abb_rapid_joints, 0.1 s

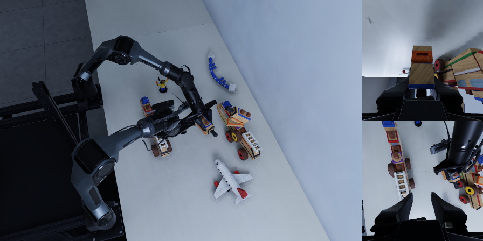R joints 31 96 -71 14 53 -67, 310 -82 169, 17 31 -94, 99 -6 16, 45. L joints -25 133 -95 -60 35 -91, 460 -32 79, 28 -65 -71, 93 35 4, 31. Camera 180 -662 1129, 15 54 -83, 97 -26 0
T_ROB_R: MoveAbsJ [31.1,96.5,-70.7,14.3,53.0,-66.5], vmax, fine, tool0;
T_ROB_R: g_MoveTo 44.9;
T_ROB_L: MoveAbsJ [-25.5,133.3,-94.9,-59.6,35.0,-91.0], vmax, fine, tool0;
T_ROB_L: g_MoveTo 31.1;

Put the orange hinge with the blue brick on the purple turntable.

T_ROB_R: g_MoveTo 45.7;
T_ROB_L: MoveAbsJ [-23.4,122.0,-93.6,-47.6,40.4,-83.3], vmax, fine, tool0;
T_ROB_L: g_MoveTo 20.5;
